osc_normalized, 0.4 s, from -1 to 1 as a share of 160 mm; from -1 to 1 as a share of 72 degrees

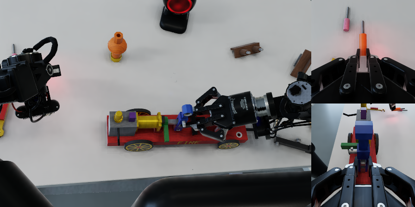R 313 -35 98, 1 87 -50, 100 0 1, 20. L 467 333 45, 49 10 -87, 20 -98 0, 14. Camera 3 197 883, 41 -18 -89, -9 -98 16

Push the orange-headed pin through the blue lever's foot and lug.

[0.000, 0.000, 0.000, 0.000, 0.000, 0.000, 1.00, -0.001, 0.002, 0.003, 0.000, 0.000, 0.000, 1.00]
